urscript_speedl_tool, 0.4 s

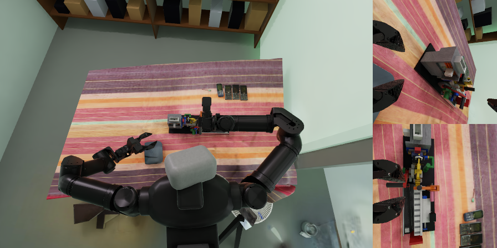R 89 1059 343, 1 95 32, 100 -1 -2, 30. L -241 1201 274, 70 49 52, 60 -1 -80, 57. Camera 1286, -1 96 30, 100 2 0

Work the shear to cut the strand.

speedl(in_tool([-0.001, 0.000, -0.017, 0.00, -0.01, 0.00]), a=5) # right
rq_move(171) # right
speedl(in_tool([0.000, 0.000, 0.000, 0.00, 0.00, 0.00]), a=5) # left
rq_move(95) # left
